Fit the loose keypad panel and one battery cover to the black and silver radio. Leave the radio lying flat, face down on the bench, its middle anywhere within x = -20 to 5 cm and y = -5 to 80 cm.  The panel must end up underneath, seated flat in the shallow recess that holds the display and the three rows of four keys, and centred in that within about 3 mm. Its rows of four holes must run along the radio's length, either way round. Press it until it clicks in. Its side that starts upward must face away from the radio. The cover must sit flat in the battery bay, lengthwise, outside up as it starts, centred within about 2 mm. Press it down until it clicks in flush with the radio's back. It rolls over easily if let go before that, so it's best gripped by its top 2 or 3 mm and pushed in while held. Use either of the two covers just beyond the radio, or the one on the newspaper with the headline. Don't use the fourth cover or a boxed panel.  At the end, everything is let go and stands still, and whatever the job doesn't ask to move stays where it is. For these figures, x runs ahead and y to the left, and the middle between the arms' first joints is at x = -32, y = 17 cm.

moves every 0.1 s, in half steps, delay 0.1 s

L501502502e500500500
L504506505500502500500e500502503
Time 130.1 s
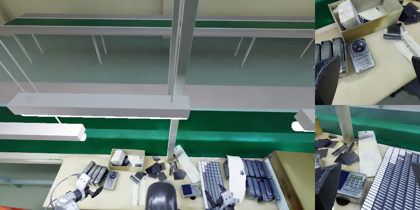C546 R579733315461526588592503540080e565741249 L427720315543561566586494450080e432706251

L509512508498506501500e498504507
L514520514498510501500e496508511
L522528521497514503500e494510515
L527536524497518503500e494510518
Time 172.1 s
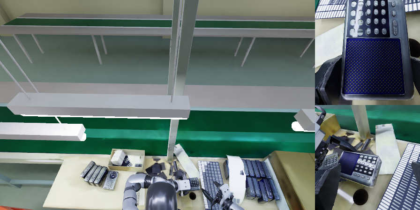C546 R573732317445533577583519552080e576732247 L550755324574561527511528405070e473725318

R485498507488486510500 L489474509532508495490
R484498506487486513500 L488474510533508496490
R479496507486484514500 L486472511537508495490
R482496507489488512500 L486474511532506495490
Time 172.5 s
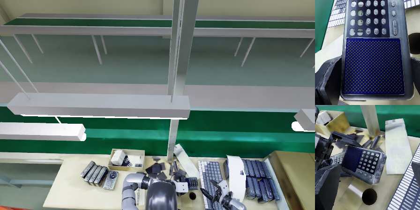C546 R570732319436535569577528557080e580730250 L547752326576556533506545411070e469723319

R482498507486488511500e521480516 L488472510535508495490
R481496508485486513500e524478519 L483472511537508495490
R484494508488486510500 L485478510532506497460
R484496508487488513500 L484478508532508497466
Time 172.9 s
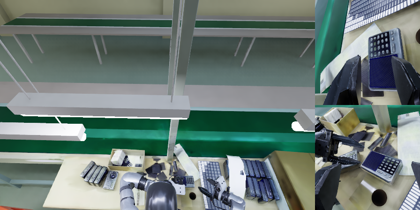C546 R567731320428537559570538561080e584726254 L544749327579547540503561421028e466720319

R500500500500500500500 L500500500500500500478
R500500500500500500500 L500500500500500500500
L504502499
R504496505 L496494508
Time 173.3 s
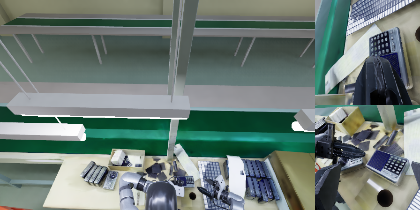C546 R565732320426536556567542561080e585726255 L543748327580546540502564423000e465720319

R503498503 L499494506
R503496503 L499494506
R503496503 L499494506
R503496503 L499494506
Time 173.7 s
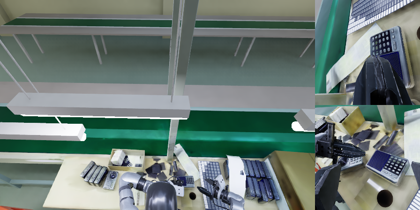C546 R565732320425536556567542561080e585726255 L543748327579545540502565424000e465720319

R504496502 L500494503
R504498502 L501496502
hold
hold
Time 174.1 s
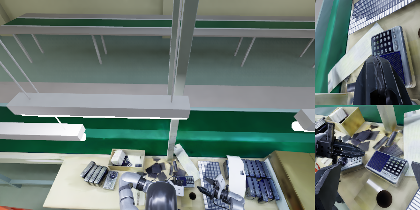C546 R565731320426536556567542562080e585726255 L543748327579545541502565424000e464719319

hold
L502502506486498501522
L504508507471496506522
L505514506458496509537
L505514506455496508524
L505516506455496508533
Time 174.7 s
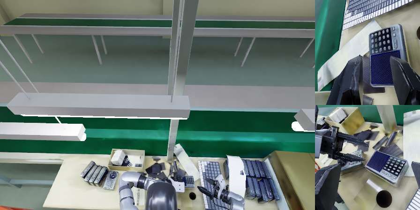C546 R565731320426536556567542562080e585726256 L543749329577553535502553415036e465718319

L505514506455494508522
L507516505457494507524
L504520505459496507514
L501526504467496507511
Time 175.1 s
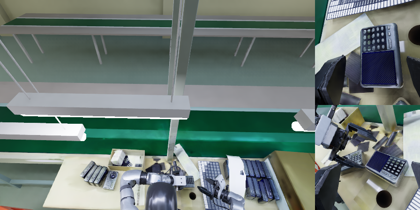C546 R565731320426536556567542562080e585726256 L544752330573564523502531405071e467717320

L503524503473498504505
L504520502478498502500
L502518499483498501500
L500518497487498503500
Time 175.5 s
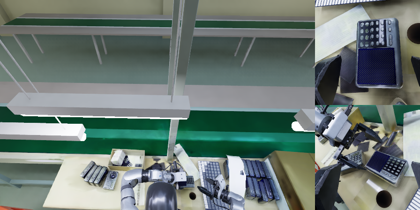C546 R565731320426536556567542562080e585726256 L544756331571569515504518402079e468718320

L501516494488500502500
L500516497488500502500
L501516494488500502500
L500516497488500502500
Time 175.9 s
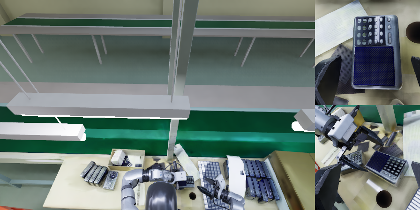C546 R565731320426536556567542562080e585726256 L544758331570570512504512401079e469718320

L500510497493500501500
L502506496
L501504494
L501504494
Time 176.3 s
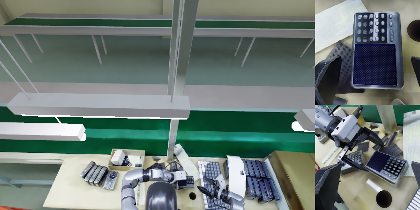C546 R565731320426536556567542562080e585726256 L544759332570571510505510401079e469719320

L501502494
L502502496
L502502496
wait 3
L503504500496502498500
L506506501495502497500
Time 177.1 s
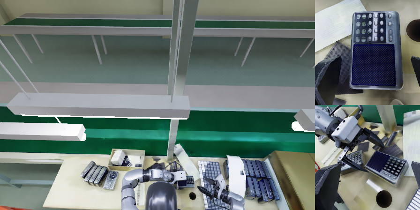C546 R565731320426536556567542562080e585726256 L544760331570571509504509400079e469719320

L508510504495502497500
L508510504497502497500
L507512505
L503514503
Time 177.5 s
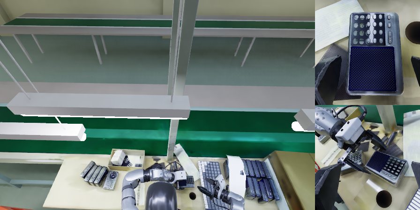C546 R565731320426536556567541562080e585726256 L546761331571570506503505400079e470720320

L501518504
L500520503
L501516504
L500512503
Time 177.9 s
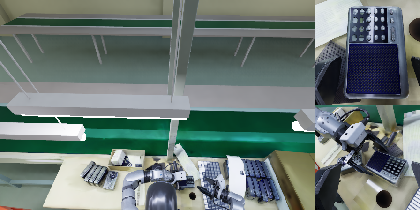C546 R565731320426536556567541562080e585726256 L546764332572570506503505400079e470722319

L501510502
L501512502
L500512503
L500512503
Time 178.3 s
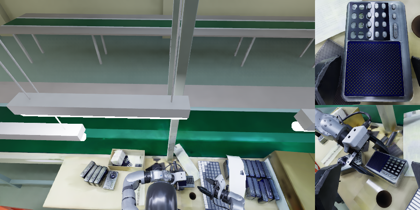C546 R565731320426536556567541562080e585726256 L546766332572570506503505400079e470723319

L501510502
L501506502
hold
hold
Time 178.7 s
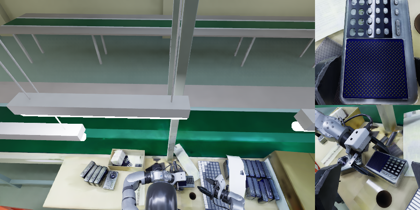C546 R565731320426536556567541562080e585726256 L546768332572570506503505400079e471723319

hold
L500500500500500500460
L500500500500500500460
L500500500500500500460
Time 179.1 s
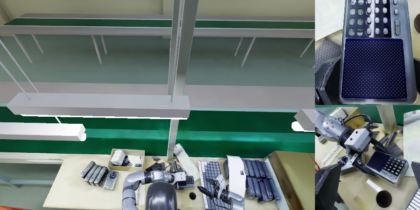C546 R565731320426536556567541562080e585726256 L546768332572570506503505400070e471723319

L500500500500500500460
L500500500500500500460
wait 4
L503490500499500496490
L506482501501500492490
L510470500501502489490
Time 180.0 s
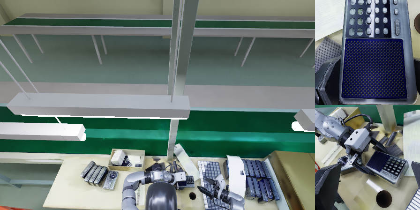C546 R565731320426536556567541562080e585726256 L546768332572569506503505400070e470723319

L511460501503502487490
L508466501502502490490
L507464502505502493490
L504462502508502494490
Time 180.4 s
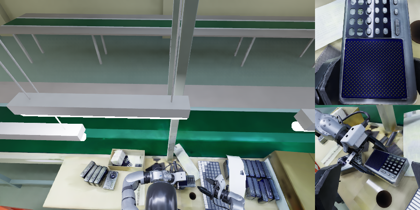C546 R565731320426536556567541562080e585726256 L547764331575566505502506400070e470723319

L503456503509500495490
L503464503507500496490
L500462503513502497490
L497460505519502495490
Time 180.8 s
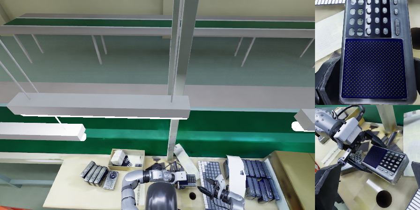C546 R565731320426536556567541562080e585726256 L547759331576565507501510401070e469721319

L495462504519502495490
L493464504528504493490
L486464509536506494490
L482464510546508493490
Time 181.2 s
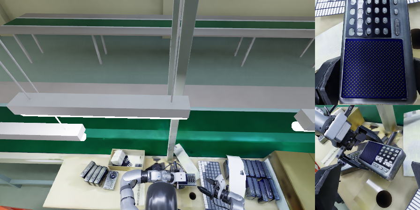C546 R565731320426536556567541562080e585726256 L546755332577562514499522402070e466719320

L485466504546510493490
R498500501 L485468504548510492490
R498500501498498501500e505490496 L484468506548510492490
R496500501497496503500e508486501 L481468505549510493490
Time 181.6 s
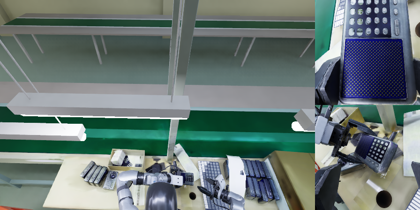C546 R566731320426537556567541562080e585725256 L542750333580555525496546412070e461716319

R490498500494492505500 L481468505549510493490
R485496504490490510500 L483468504549510493490
R483496504489488512500 L483468504548510492490
R481498502486486514500 L481470505548510492490
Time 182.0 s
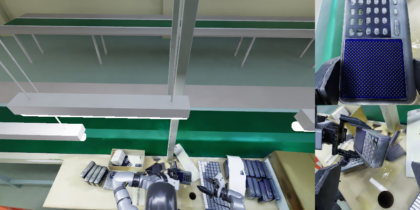C546 R564731321423537552564545563080e587723257 L538746334582545534493569428070e456714317

R480498504483484514500 L478472505548510492490
R480498504483484514500 L478472502548510492490
R480498504483484514500 L478472502548512492490
R478498502481484515500 L478474502548512492490
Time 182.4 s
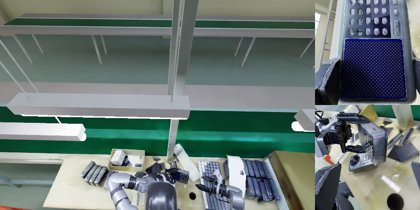C546 R561730322416535541554554564080e589721262 L534742335586532540492586449070e451712315

R480496504483484514500 L476476502548512492490
R478498502483484514500 L474478503548510492490
R478498505483484514500 L471480506548510492490
R477498506483484514500e509478529 L470482504548512492490
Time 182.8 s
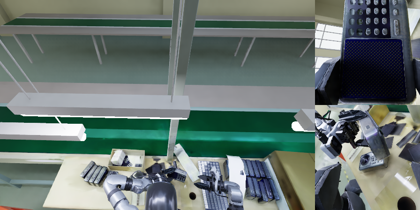C546 R557730323410532530544563564080e591719268 L530738336589517542494596475070e446711312

R475500508483486514500e506478529 L470486504546512493490e477504478
R474500509486486514500 L468488503545510492490e479506478
R470500511487488513500 L470484504546510490490
R470500511486488511500 L469476507549510491490
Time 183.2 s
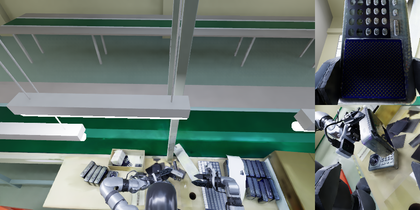C546 R553730325406527519533572561080e591716274 L525736337592502538497600501070e443711309

R470502511486488511500 L467486504546510493490
R481502508489492509500 L477492503530506496490
R479504509491492508500 L478494502527506496490
R476504512491492505500 L475490505529506494490
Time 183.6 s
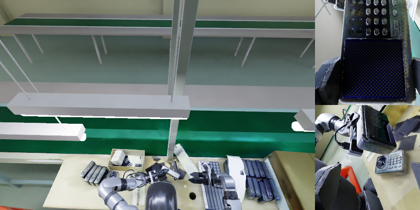C546 R549730327403523512525577559080e590716280 L521734338594490532502597525070e442711307

R478502511494492505500e496496524 L475494505527506496490
R479504509491494505500e495494522 L475492505527504496490
R478502511492494506500 L475492505530506496490
R475498513495494507500 L475492505529504494490
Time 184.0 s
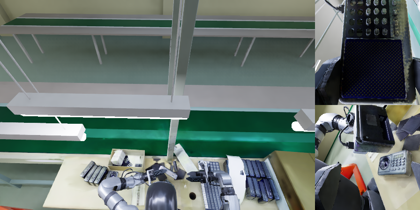C546 R545731329402521507521580556080e590716284 L518732338595483525506592540070e441711307

R476500512492494506500 L482496507519502498490
R479500512494494505500 L490498503507500499490
R480500511494494505500 L494498502
R484502508495494504500 L496496501
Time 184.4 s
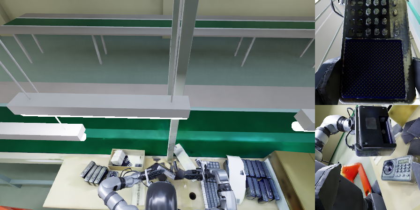C546 R541731331402518502516583554080e588718288 L516732338595479522508587548070e441712307

R485500507495494504500 L497496503
R486498509497494503500 L497496503
R486498509497496503500 L497498503
R486498509498496504500
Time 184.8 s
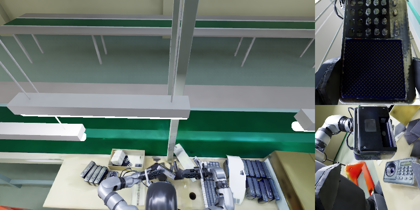C546 R539732332401516499513584552080e586718291 L516732338595479522508587548070e441711307

R487498506e497490513
R488496507500496503500e497488513
R489494506
R488494507498496504500
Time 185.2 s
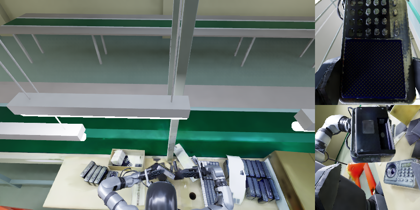C546 R537732333401515497512585551080e586717293 L515731338595479522508587549070e441711307

R487492506498496504500
R487492506498496504500
R488496505498496504500
R488496507
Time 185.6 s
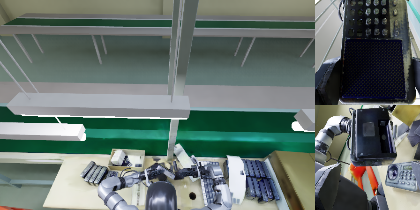C546 R536732334401513495509587549080e585718295 L515731338595479522508587549070e441711307

R488494507500496503500
R488494507500496503500
R489494506
R493494504
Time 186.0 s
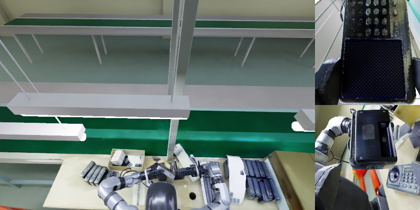C546 R534733334401512494507587548080e584718296 L515731338595479522508587549070e441711307

R495494504e501488507
R497494503e501488504
R497492503
R494490502
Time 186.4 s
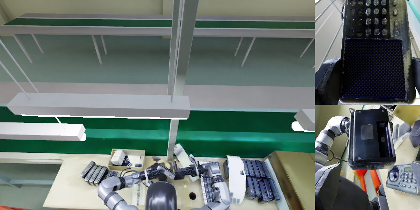C546 R534733335401512493507588548080e584717297 L515731338595479522508587549070e441711307

R497490503
R498492501
hold
hold
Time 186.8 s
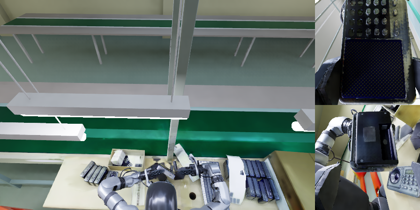C546 R533732335401511493507587548080e584717297 L515731338595479522508587549070e441711307

hold
hold
R489504496500500503500
R478506492498500504500
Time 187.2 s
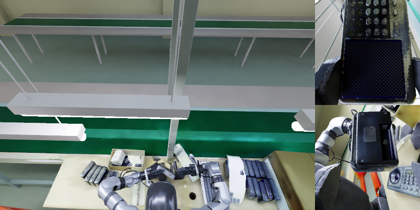C546 R533732335401511493507587549080e584717297 L515731338595479522508587549070e441711307

R474508490498502507500
R478504492
R481502495
R479500497
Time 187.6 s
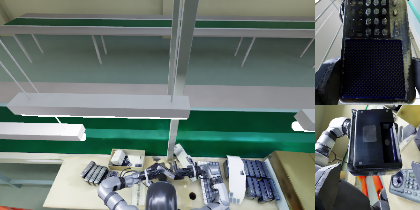C546 R530733334401509494505588548080e583720296 L515731338595479522508587549070e441711307

R479502497
R479502497
R482502497
R485502497
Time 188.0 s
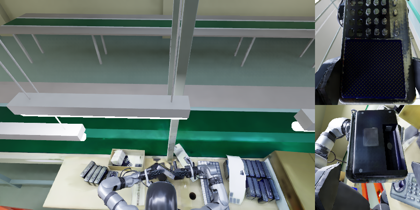C546 R526733333401509494505587548080e582721296 L515731338595479522508587549070e441711307

R487502497
R487502497
R489502496
R489502496
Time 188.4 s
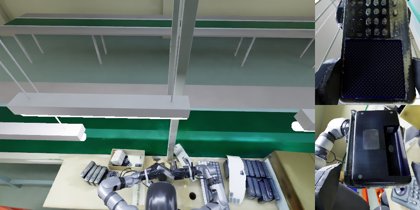C546 R524733333401509494505587548080e581722297 L515731338595479522508587549070e441711307

R489502496
R487502497
R487502497
R487502497
